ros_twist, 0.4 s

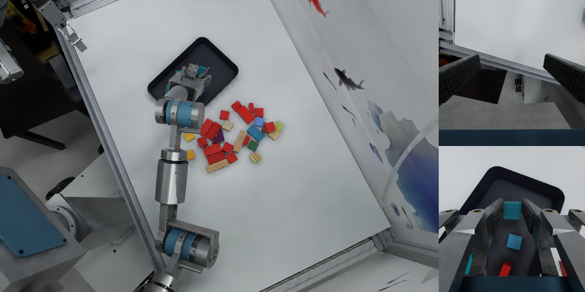R 636 72 79, 58 28 -77, 43 -90 0, 28. L 412 390 159, -1 -1 -100, -5 -100 1, 92. Camera 379 -265 1096, 11 12 -99, 70 -71 0

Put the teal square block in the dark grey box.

right_twist: {linear: {x: -0.004, y: 0.004, z: -0.047}, angular: {x: 0.00, y: 0.00, z: 0.00}}
right_gripper: {position: 0.000}
left_twist: {linear: {x: 0.000, y: 0.000, z: 0.000}, angular: {x: 0.00, y: 0.00, z: 0.00}}
left_gripper: {position: 0.092}
